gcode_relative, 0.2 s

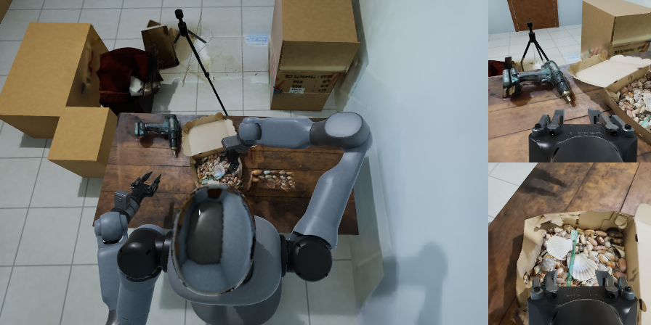R 368 60 96, -21 40 -89, 90 44 -1, 62. L 307 340 156, 79 -19 -58, -25 -97 -3, 40. Camera -8 -49 1211, 34 1 -94, 4 -100 0

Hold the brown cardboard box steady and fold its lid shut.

T1 G91 G1 X22.3 Y-16.6 Z22.2 A1.4 B4.7 C-6.7 S63.5
T2 G91 G1 X0.2 Y0.1 Z0.5 A0.0 B-0.3 C0.4 S35.6
